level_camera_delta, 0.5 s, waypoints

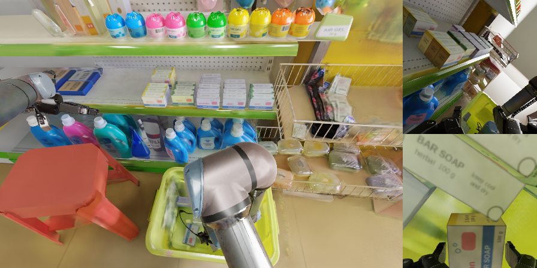R 16 1070 201, 12 96 -25, 91 0 43, 80. L -422 453 510, 91 41 7, 32 -59 -74, 48. Camera 1093, -4 76 65, 100 5 0

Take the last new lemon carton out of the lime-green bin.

R500500500500500500461 L500500500500500500499
